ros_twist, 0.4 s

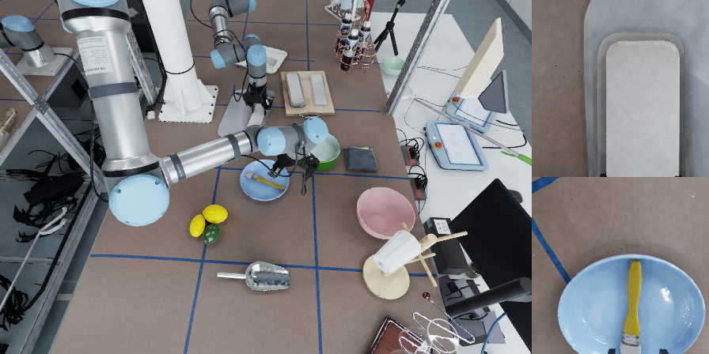R 428 -480 120, -38 18 -91, -43 -90 0, 40. L 346 -71 27, 0 0 -100, -98 21 0, 57. Camera 431 -1119 1007, -3 56 -83, 100 5 0

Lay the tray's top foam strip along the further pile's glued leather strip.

right_twist: {linear: {x: 0.000, y: 0.000, z: 0.000}, angular: {x: 0.00, y: 0.00, z: 0.00}}
right_gripper: {position: 0.040}
left_twist: {linear: {x: 0.001, y: 0.001, z: -0.005}, angular: {x: 0.00, y: 0.00, z: 0.00}}
left_gripper: {position: 0.068}
